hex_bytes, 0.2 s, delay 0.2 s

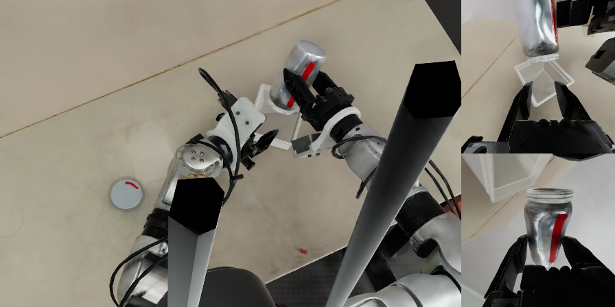R 106 951 478, -54 16 83, -70 -63 -33, 53. L 54 1023 425, 64 48 59, 67 1 -74, 36. Camera 1078, 0 94 35, 100 0 0

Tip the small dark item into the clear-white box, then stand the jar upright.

80B82D7FC7FD809761DBC8068007FD800800800934
